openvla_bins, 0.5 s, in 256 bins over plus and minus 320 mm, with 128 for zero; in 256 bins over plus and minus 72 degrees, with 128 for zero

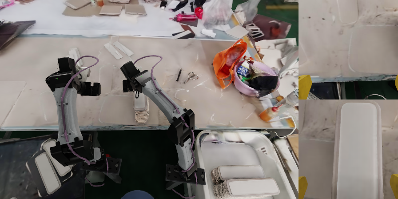R -67 -71 871, -8 -1 100, 99 -7 8, 94. L -307 -47 779, -2 6 100, 100 2 1, 94. Camera 923, 3 -55 -83

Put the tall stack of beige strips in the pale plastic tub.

130 127 137 116 129 134 255 128 128 128 128 128 128 254
